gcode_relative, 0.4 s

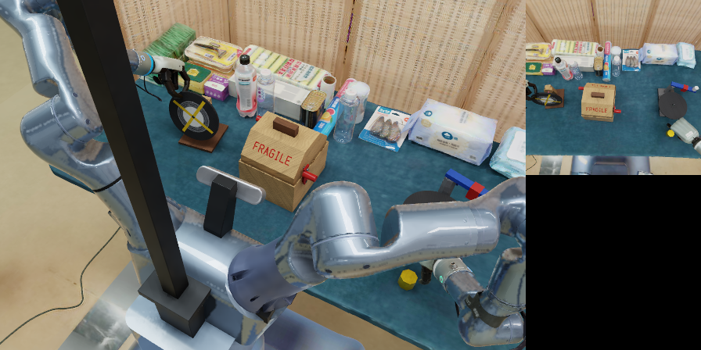R 290 -346 67, -12 13 -98, 75 66 -1, 51, tips -21 90 125, -36 130 142, -40 79 99, -55 78 85, -68 79 71. L 443 372 165, -8 -51 -86, 98 10 -15, 5, tips -8 100 108, 11 107 141, 17 79 86, 33 80 75, 51 81 70. Camera -310 -278 963, 58 31 -76, 47 -88 0

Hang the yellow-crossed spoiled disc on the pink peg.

T1 G91 G1 X0.0 Y0.0 Z0.0 A0.0 B0.0 C0.0 S57.8
T2 G91 G1 X7.9 Y3.2 Z-3.9 A0.1 B-0.3 C0.6 S0.0
